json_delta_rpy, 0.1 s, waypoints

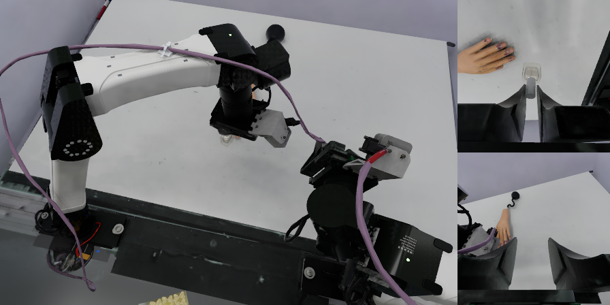R 193 -197 231, 100 -4 -9, -6 -97 -24, 51. L 251 15 127, 1 -9 -100, -98 22 -3, 15. Camera -98 -71 722, 44 10 -89, 22 -98 -1

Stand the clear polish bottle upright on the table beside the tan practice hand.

{"right": {"position": {"x": 1.6, "y": 67.0, "z": -36.7}, "rotation": {"roll": -15.3, "pitch": -3.5, "yaw": 7.1}, "grip": 0.54}, "left": {"position": {"x": 5.9, "y": -22.4, "z": 29.5}, "rotation": {"roll": -9.4, "pitch": 5.2, "yaw": 22.6}, "grip": 0.01}}
